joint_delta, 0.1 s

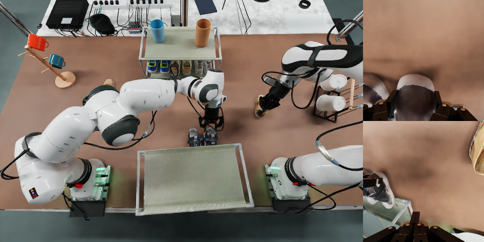R joints 11 -7 -5 -148 28 110 -14, 284 -387 160, -48 38 -79, -5 -91 -41, 0. L joints -60 60 -3 -65 -28 105 -51, 222 -139 40, -56 -3 -83, 2 -100 1, 57. Camera -50 18 932, 35 1 -94, -1 -100 -1

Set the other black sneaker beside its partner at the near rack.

L503509496508504492527460
